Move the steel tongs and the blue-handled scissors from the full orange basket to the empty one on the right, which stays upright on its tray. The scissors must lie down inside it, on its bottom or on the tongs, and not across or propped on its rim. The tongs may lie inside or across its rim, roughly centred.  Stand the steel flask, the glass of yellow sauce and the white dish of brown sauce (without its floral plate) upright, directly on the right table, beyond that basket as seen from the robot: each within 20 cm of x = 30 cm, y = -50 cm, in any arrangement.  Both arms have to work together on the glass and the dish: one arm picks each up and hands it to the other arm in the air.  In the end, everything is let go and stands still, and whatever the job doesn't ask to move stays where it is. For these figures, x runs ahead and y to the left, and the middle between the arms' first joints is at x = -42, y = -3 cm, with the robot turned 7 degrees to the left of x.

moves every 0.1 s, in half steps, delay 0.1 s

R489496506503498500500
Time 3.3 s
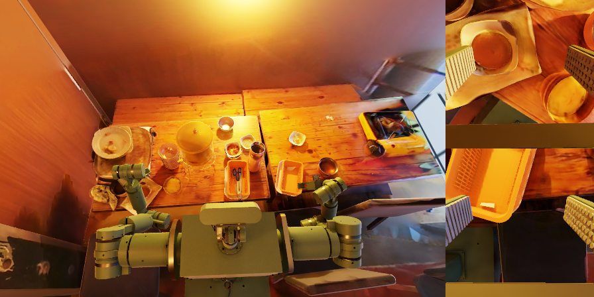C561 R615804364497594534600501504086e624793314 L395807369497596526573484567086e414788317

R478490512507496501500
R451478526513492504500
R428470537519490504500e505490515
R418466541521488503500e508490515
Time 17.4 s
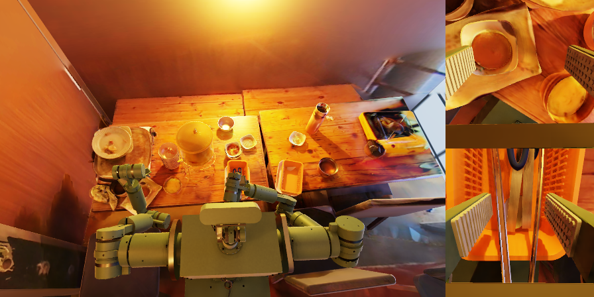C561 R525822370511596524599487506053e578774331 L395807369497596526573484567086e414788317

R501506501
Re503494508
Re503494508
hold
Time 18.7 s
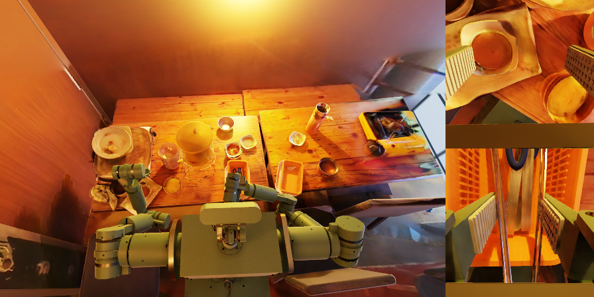C561 R526824370512596524599486506039e579773331 L395807369497596526573484567086e414788317

R500500500500500500495
R501500499500500500489
R501500499500500500489
R500500500500500500495
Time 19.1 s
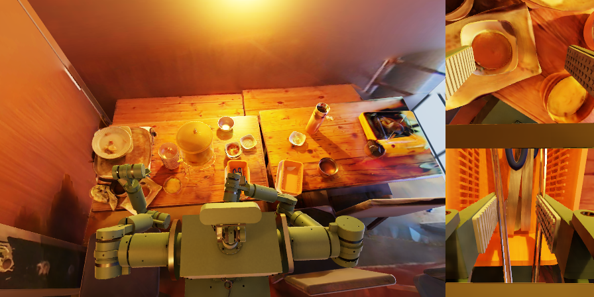C561 R526823370512596524599486506036e579773331 L395807369497596526573484567086e414788317

R500500500500500500495
R500490500503498500495
R500480500507498501505
R499458501514498502500
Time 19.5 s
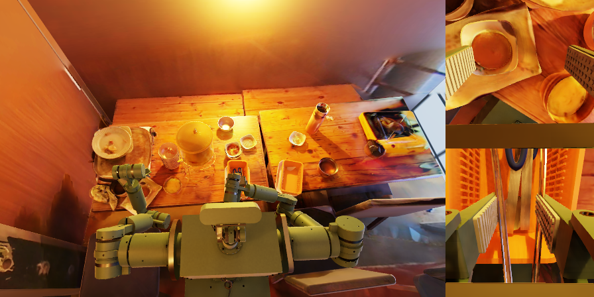C561 R526822370512596526599486506035e579773331 L395807369497596526573484567086e414788317

R499438501518498501500
R504436504520502502500
R513442507520506502500
R534462513516520501500
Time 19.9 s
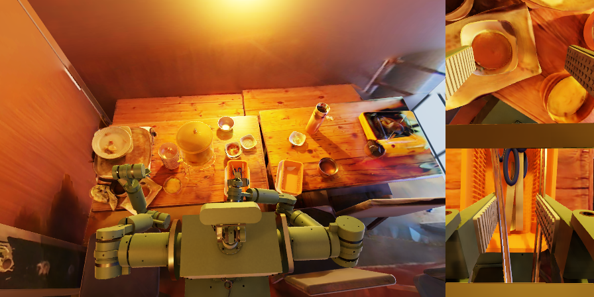C561 R527810371511592538599487503035e578772332 L395807369497596526573484567086e414788317

R552478518511534500500
R572496523508546500500
R582508527507554501500
R586512528504556501500
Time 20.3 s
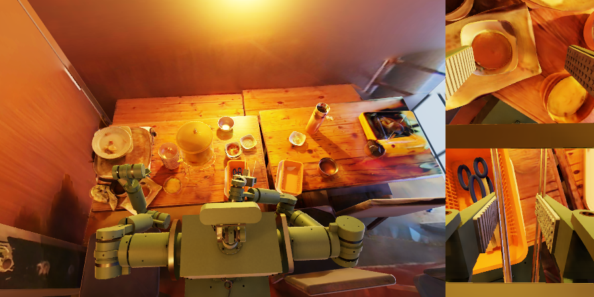C561 R540806375523588541596488474035e579773332 L395807369497596526573484567086e414788317

R587512526504556501500
R587512526506556500500
R587512526506556500500
R587510529504556501500
